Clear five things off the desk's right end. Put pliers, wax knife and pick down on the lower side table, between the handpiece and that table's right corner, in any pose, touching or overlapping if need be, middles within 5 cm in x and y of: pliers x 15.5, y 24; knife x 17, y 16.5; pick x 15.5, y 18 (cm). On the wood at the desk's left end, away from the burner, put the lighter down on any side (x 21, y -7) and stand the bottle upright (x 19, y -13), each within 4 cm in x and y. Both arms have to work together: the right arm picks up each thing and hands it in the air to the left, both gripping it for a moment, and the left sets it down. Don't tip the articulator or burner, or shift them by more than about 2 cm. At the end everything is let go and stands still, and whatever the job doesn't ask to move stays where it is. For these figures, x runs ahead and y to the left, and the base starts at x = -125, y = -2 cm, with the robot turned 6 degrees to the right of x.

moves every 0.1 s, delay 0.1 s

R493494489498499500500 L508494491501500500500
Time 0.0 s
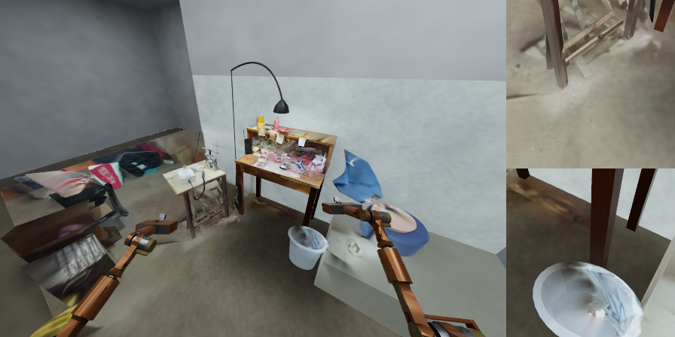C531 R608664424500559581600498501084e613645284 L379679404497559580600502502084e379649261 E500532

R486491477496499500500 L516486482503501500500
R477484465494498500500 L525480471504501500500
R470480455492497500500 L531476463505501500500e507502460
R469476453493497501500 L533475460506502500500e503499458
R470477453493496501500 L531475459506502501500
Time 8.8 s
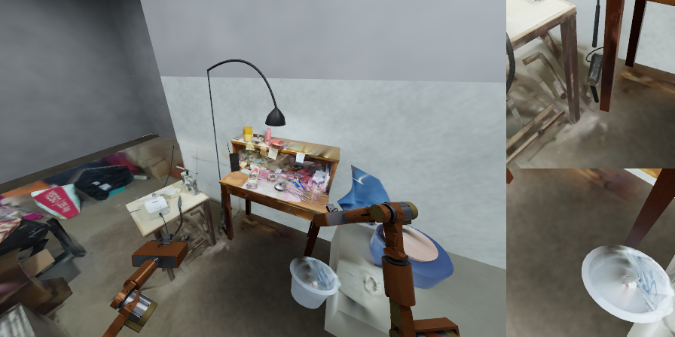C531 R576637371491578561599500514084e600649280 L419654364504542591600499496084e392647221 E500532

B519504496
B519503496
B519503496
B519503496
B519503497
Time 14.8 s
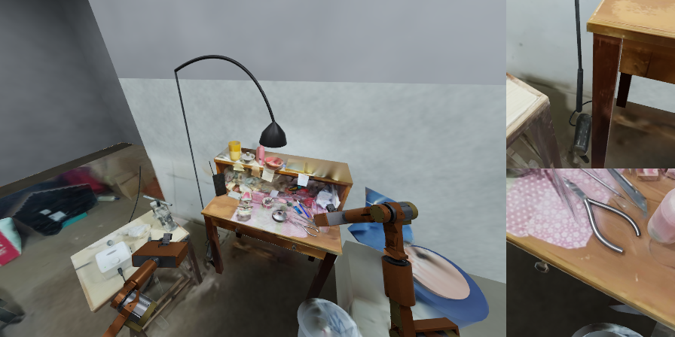C531 R574637369491578561599500514084e599648279 L418653362504542591600500496084e391647219 E500532

B519502497
B519502496
B519503496
B519503496
B519503496
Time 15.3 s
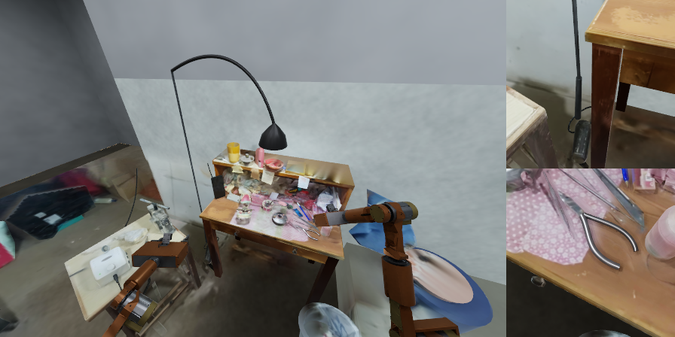C532 R578640374490578561599500516084e604651284 L421656365502542591600500498084e397650221 E500532

B514501498
B509500499
hold
hold
hold
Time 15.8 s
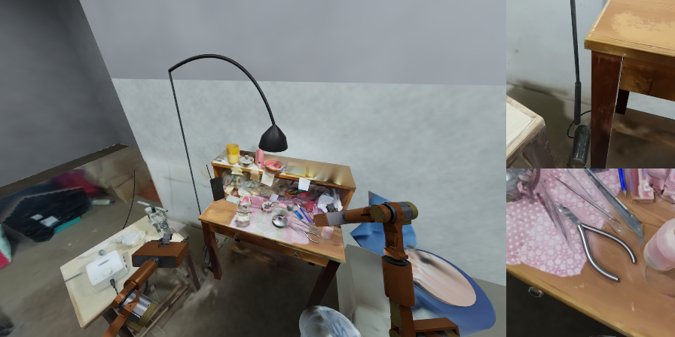C531 R572632369491578561599500515084e597643279 L415648361503542591600500497084e389642218 E500532

hold
R500508508499498500500
R499515518498497499500
R498523528497496499489
R497529535497494499489
R498531536497493499490e511495514
R498531536497493499492
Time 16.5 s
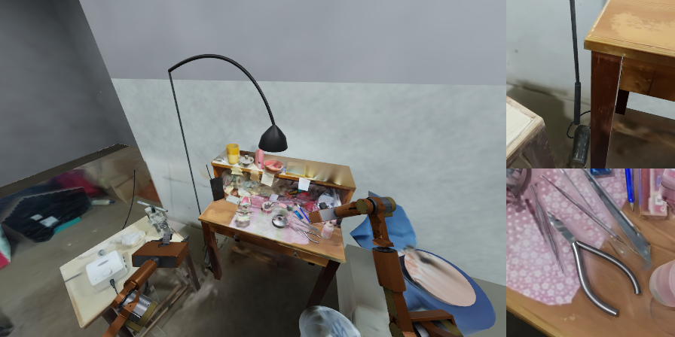C531 R571644383487581557597499522070e599642283 L415648361503542591600500497084e389642218 E500532

R498530537497494499491
R497530537496494499492
R497530537496493499490
R498530537497494499492
R498523530498495499495
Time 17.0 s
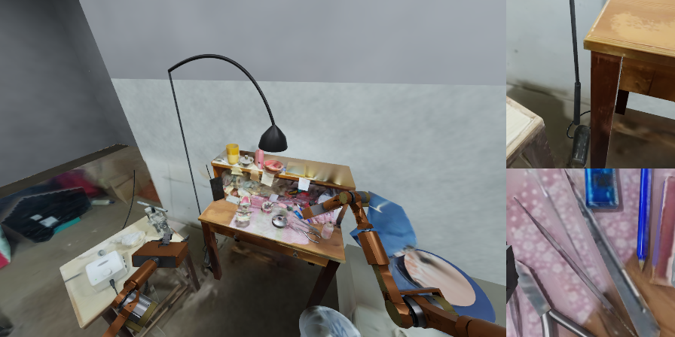C531 R570661403482585549594499535051e602638294 L415648361503542591600500497084e389642218 E500532

R498517523498496500500
R499508512
R500501502
hold
hold
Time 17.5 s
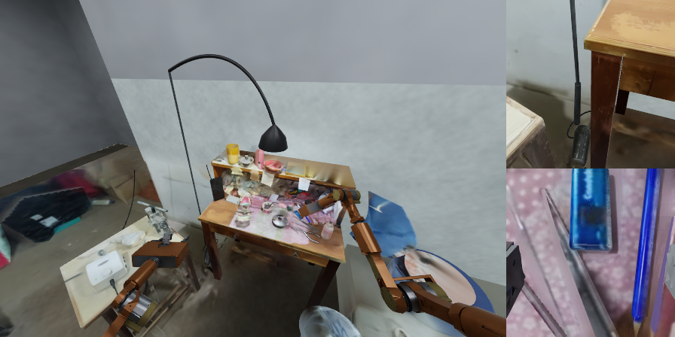C531 R569668411481586546592500539047e602635301 L415648361503542591600500497084e389642218 E500532

hold
R497506504500500500495
R495511509500501500495
R492518512500501500492
R489522515500501500493
R493520510
R497515504
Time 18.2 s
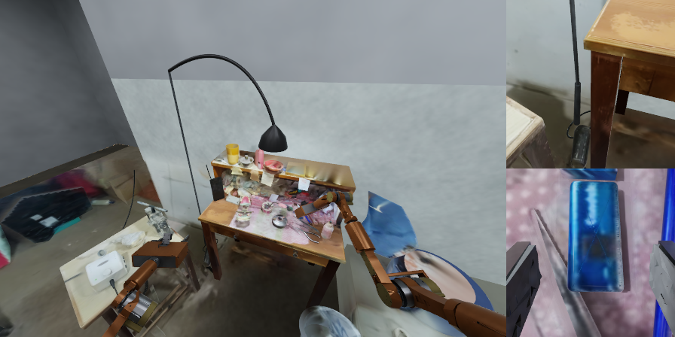C531 R566675416481586547593500538036e600633303 L415648361503542591600500497084e389642218 E500532

R499511501
R500509500
R500506500
R500504500
hold
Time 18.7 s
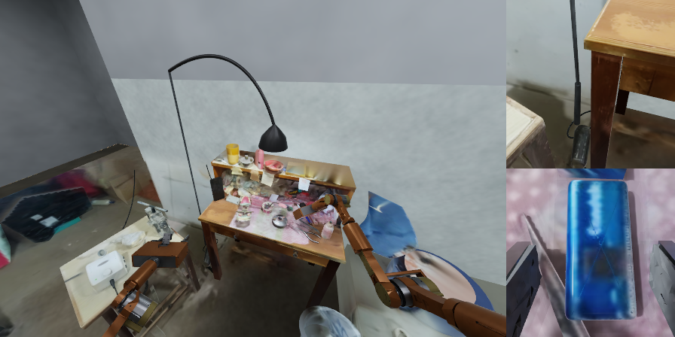C531 R565679418481586547593500537036e599633303 L415648361503542591600500497084e389642218 E500532

hold
hold
hold
R500500500500500500464
R500500500500500500464
R500500499500500500477
